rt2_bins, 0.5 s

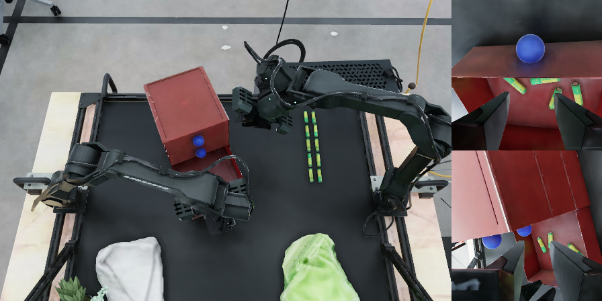R 153 -37 218, 1 68 -74, 0 -74 -68, 21. L -13 33 94, 33 -9 -94, -24 96 -18, 37. Camera -309 -5 1037, 42 1 -91, 1 -100 -1

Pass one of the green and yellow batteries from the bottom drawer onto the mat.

0 118 111 116 134 128 128 184 142 137 120 132 146 118 161
